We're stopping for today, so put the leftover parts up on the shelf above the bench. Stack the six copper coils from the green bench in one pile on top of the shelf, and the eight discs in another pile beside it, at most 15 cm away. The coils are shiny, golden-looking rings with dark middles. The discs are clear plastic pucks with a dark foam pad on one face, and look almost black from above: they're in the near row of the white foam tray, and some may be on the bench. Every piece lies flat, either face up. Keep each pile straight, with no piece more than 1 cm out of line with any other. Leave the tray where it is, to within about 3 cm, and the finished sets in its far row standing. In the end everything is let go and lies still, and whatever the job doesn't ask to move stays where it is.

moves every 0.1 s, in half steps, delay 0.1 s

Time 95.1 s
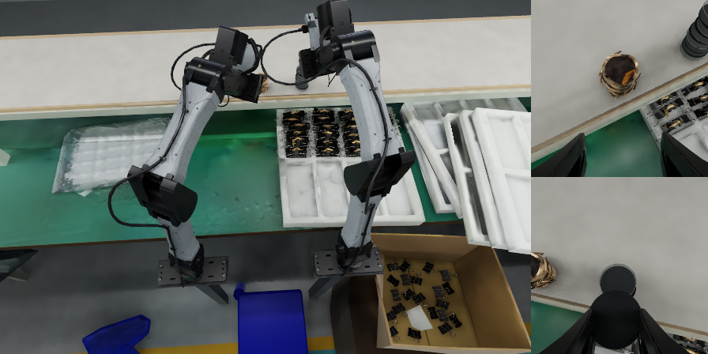C561 R529640414481572566596500528034 L489647402526573564593500462057

R495516522
R491528535
R487532547
R490528537
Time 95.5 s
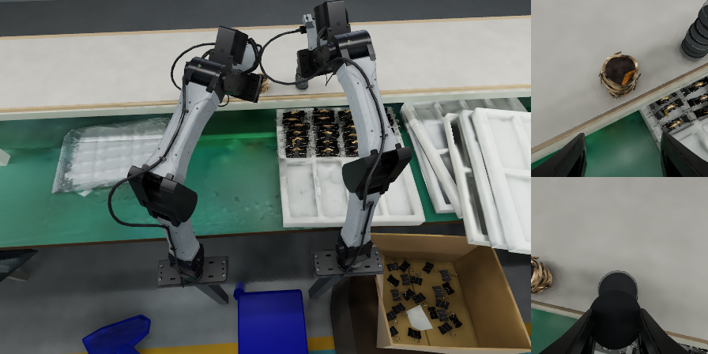C561 R528642417481573566596500528034 L489647402526573564593500462057

R494522528
R497508516
R498500510
R498494505
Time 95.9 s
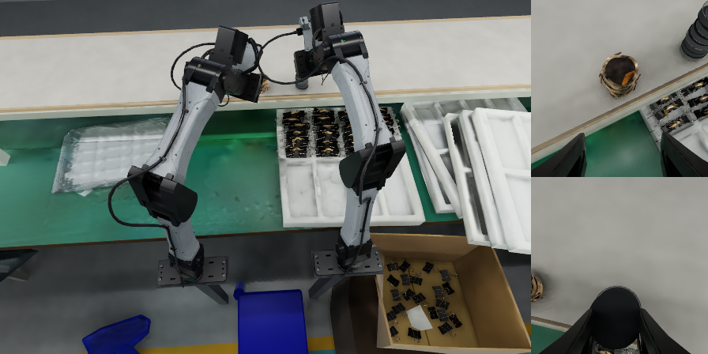C561 R527647421481574565596500528034 L490647402526573564593500462057

R498494505
R498494504
R498494504
R499496502502502501514
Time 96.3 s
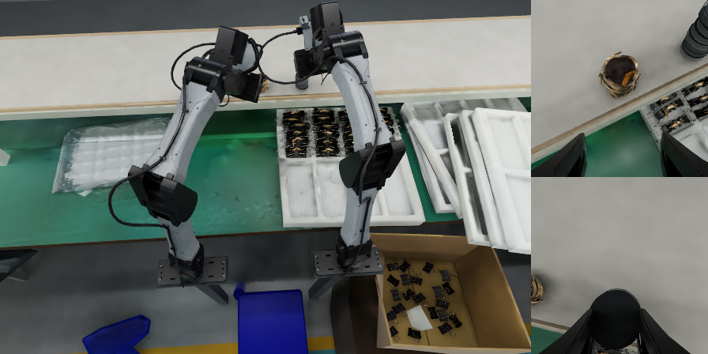C561 R527646421481573565596500528034 L490647402526573564593500462057

R499498502502502501513
R500498500502500501507
hold
R502504496
